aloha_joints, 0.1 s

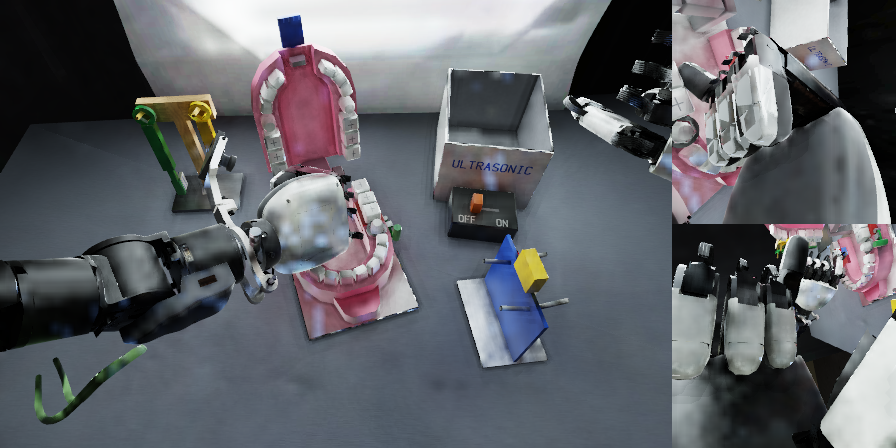R joints -49 -33 50 -28 57 -93, 450 -198 234, 50 26 -83, -25 -87 -42, 64, tips 37 117 71, 39 29 80, 25 72 4, 39 72 -9, 54 69 -26. L joints 43 -69 69 19 -25 111, 503 113 58, 33 6 -94, 26 -96 3, 20, tips 32 -91 67, 31 -47 68, 17 -69 6, 32 -69 -7, 46 -70 -20. Camera 180 42 485, 59 3 -81, -1 -100 -5
[0.746, -1.205, 1.196, 0.336, -0.436, 1.934, 0.20, 0.032, -0.091, 0.067, 0.031, -0.047, 0.068, 0.017, -0.069, 0.006, 0.032, -0.069, -0.007, 0.046, -0.070, -0.020, -0.859, -0.577, 0.875, -0.488, 0.998, -1.631, 0.64, 0.037, 0.117, 0.071, 0.039, 0.029, 0.080, 0.025, 0.072, 0.004, 0.039, 0.072, -0.009, 0.054, 0.069, -0.026]

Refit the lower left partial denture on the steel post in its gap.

[0.760, -1.221, 1.214, 0.334, -0.446, 1.934, 0.00, 0.032, -0.091, 0.067, 0.031, -0.047, 0.068, 0.017, -0.069, 0.006, 0.032, -0.069, -0.007, 0.046, -0.070, -0.020, -0.859, -0.577, 0.875, -0.488, 0.998, -1.631, 0.62, 0.037, 0.117, 0.071, 0.039, 0.029, 0.080, 0.025, 0.072, 0.004, 0.039, 0.072, -0.009, 0.054, 0.069, -0.026]
